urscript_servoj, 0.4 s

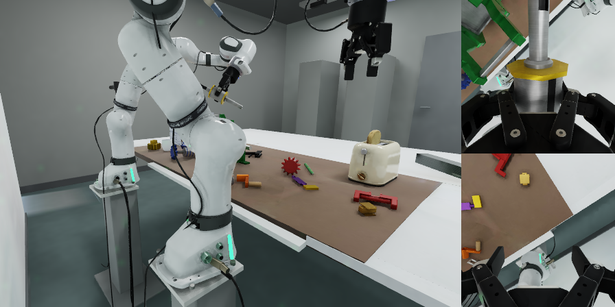R joints -15 -35 -19 -119 -11 84 6, 270 -651 381, 0 0 -100, -58 -82 0, 88. L joints -29 20 -15 -68 -23 58 -4, 339 23 348, -64 -1 -76, -52 -73 44, 57. Camera -346 -914 327, 62 75 -22, 77 -64 0
servoj([-0.2566, -0.6173, -0.3371, -2.0734, -0.1979, 1.4721, 0.1065]) # right
rq_move(0) # right
servoj([-0.5046, 0.3456, -0.2575, -1.1938, -0.4036, 1.0110, -0.0778]) # left
rq_move(89) # left

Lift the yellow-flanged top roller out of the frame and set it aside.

servoj([-0.5685, 0.1901, -0.2367, -1.3520, -0.3413, 1.1348, -0.4464]) # left
rq_move(204) # left
